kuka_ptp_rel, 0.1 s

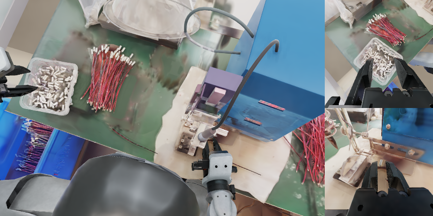R joints 34 -5 9 -24 -5 3 18, 193 -101 24, 86 32 -40, 34 -94 0, 14. L joints 38 78 39 8 -39 10 -72, 190 333 130, 45 -46 -77, -71 -71 1, 40. Camera 100 -7 712, 20 6 -98, 30 -95 0

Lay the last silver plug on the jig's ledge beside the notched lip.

R: PTP_REL {A1 -0.46, A2 0.12, A3 0.03, A4 0.95, A5 -0.09, A6 -0.52, A7 -0.15}
R: GRIP(13.0)
L: GRIP(40.3)
